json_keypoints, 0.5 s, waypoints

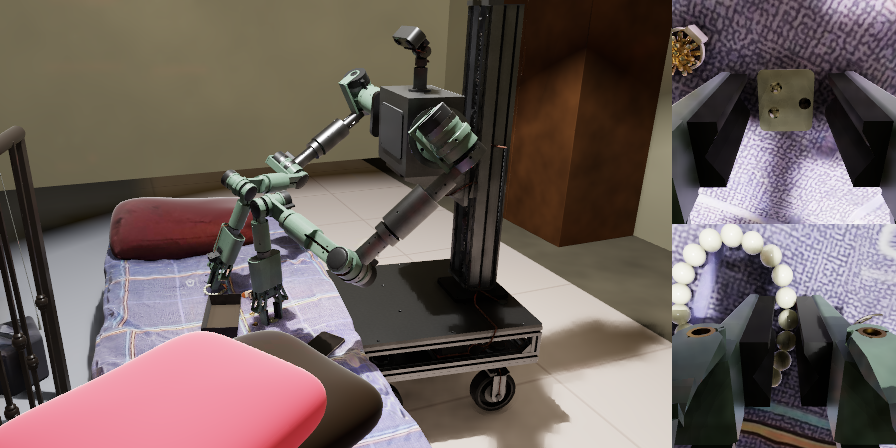R 681 -76 37, 37 -13 -92, 40 -87 29, 9. L 523 168 25, -7 1 -100, -83 -56 6, 37. Base. Camera 667 1674 858, -20 -92 -34, -98 22 0
{"right": {"points": [635.8, -60.2, 147.6, 674.7, -62.8, 33.2, 686.6, -88.3, 41.5]}, "left": {"points": [532.0, 166.4, 144.5, 499.7, 151.8, 26.4, 546.6, 183.6, 23.2]}, "base": [0.0, 0.0, 0.000]}

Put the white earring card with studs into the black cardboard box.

{"right": {"points": [635.0, -60.4, 147.3, 672.2, -57.1, 31.3, 689.1, -94.0, 43.4]}, "left": {"points": [534.3, 167.4, 144.5, 506.8, 156.9, 26.0, 544.2, 181.5, 23.6]}, "base": [0.0, 0.0, -0.001]}
